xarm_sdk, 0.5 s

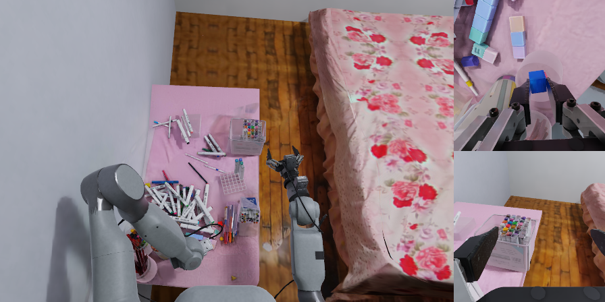R 663 -217 283, 96 14 -26, 15 -99 1, 100. L 261 175 78, 8 22 -97, -91 -39 -16, 18. Camera 77 -4 1336, 47 0 -88, 1 -100 0
right.set_servo_cartesian([663.5, -217.3, 282.6, 178.1, -75.1, 10.3])
right.set_gripper_position(850)
left.set_servo_cartesian([261.0, 175.0, 78.2, -170.6, 9.8, -65.2])
left.set_gripper_position(154)

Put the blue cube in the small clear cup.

left.set_servo_cartesian([260.0, 178.3, 65.4, -170.6, 9.9, -65.2])
left.set_gripper_position(93)
